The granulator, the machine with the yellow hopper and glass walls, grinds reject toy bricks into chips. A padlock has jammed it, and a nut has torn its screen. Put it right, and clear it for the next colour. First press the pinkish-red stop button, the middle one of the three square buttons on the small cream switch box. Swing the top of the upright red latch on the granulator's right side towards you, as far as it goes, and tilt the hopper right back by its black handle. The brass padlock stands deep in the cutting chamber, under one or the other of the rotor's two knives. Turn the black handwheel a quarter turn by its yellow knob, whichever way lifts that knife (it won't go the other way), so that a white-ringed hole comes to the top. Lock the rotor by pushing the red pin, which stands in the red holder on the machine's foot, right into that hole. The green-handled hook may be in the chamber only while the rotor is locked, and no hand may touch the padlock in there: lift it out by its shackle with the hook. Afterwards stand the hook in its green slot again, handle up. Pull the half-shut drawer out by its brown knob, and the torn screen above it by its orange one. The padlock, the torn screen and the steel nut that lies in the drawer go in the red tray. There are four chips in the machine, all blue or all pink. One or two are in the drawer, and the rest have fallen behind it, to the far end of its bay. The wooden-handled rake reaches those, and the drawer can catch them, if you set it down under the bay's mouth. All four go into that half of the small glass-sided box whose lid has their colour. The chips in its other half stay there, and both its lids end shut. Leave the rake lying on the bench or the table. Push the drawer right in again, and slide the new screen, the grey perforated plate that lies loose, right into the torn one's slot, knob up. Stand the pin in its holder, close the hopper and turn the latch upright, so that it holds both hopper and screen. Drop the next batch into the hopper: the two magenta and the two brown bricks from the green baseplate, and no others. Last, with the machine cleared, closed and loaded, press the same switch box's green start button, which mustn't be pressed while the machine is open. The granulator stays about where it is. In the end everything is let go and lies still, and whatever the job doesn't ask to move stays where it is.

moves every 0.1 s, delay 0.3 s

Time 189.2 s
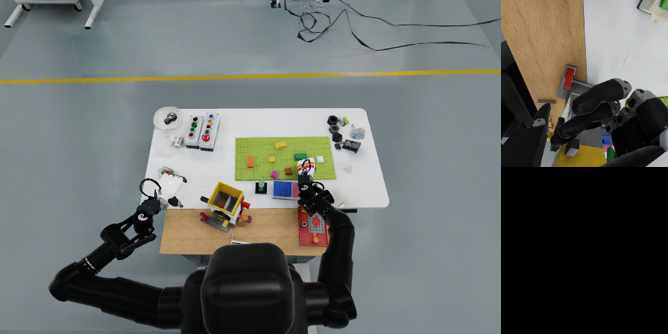C564 R569793385488598515485483597037e576711297 L434747339535594498505500600090e376698257

R500500500500500500490
R500500500500500500490
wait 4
R500489500
R500478500
R493468498501497499490
R485466493501494498490
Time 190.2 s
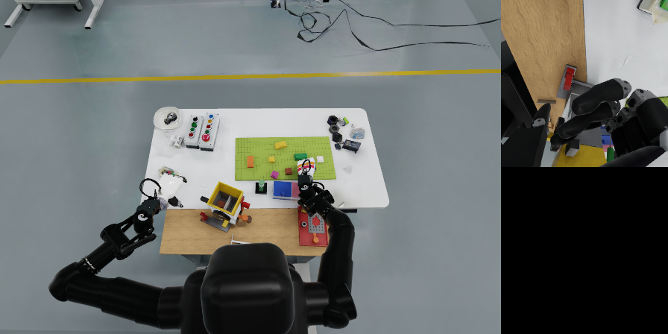C564 R569793385488598515485483597031e576710297 L434747339535594498505500600091e376698257

R472463484500488497490
R463460478500483496490
R458457475501480495490
R458456475501480495490
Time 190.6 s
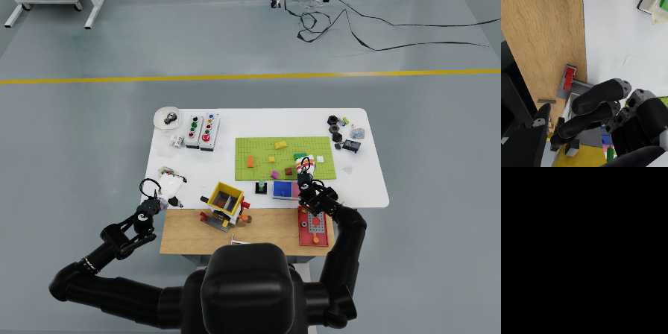C564 R565782382489598514479484596031e582701297 L434747339535594498505500600091e376698257

R457456475501479495490
R456456475501479494490
R456456474501478494490
R455456474501477494490e504476492
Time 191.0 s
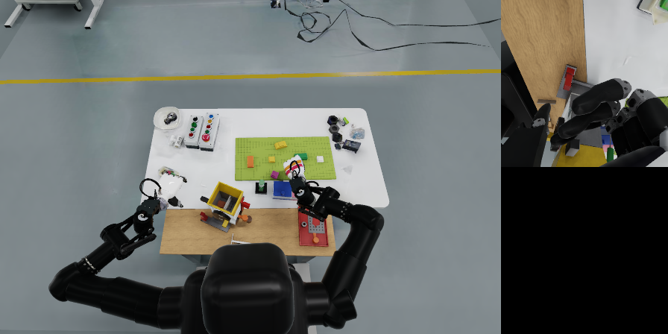C564 R549766371493599512452486587031e588687295 L434747339535594498505500600091e376698257

R456456474501477494490e502478493
R454457473501477494490
R453459473502476494490
R452461473502475493490
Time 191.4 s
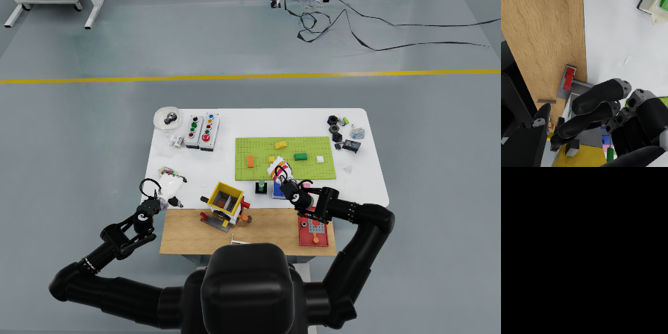C564 R531749360498599510426491567031e589676293 L434747339535594498505500600091e376698257

R450466471502474492490
R448469470502474492490
R447479467502474492490
R446486467502474492490e470490508
